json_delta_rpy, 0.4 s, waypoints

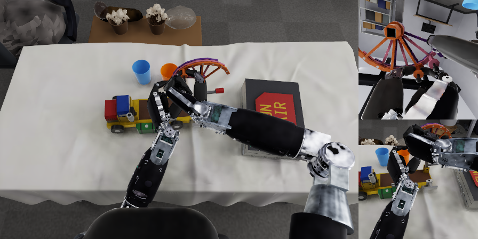R 496 -40 237, 99 11 3, -10 97 -24, 8, tips 28 26 141, 16 57 138, 2 26 75, -14 30 76, -32 34 79. L 497 -13 184, 90 -42 15, 37 89 25, 11, tips -16 31 138, -5 67 134, 6 33 70, 22 35 69, 39 39 69. Camera 112 -23 772, 42 0 -91, -1 -100 0

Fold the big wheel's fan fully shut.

{"right": {"position": {"x": -0.4, "y": 4.2, "z": -7.1}, "rotation": {"roll": 15.3, "pitch": 1.6, "yaw": 0.9}, "grip": 0.00, "thumb": {"thumb_x": 0.0, "thumb_y": -0.3, "thumb_z": 0.1}, "index": {"index_x": 0.0, "index_y": 0.1, "index_z": 0.0}, "middle": {"middle_x": 0.0, "middle_y": 0.0, "middle_z": -0.1}}, "left": {"position": {"x": -1.4, "y": -3.1, "z": 1.8}, "rotation": {"roll": -0.2, "pitch": -0.5, "yaw": -0.7}, "grip": 0.00, "thumb": {"thumb_x": 0.0, "thumb_y": 0.4, "thumb_z": -0.2}}}
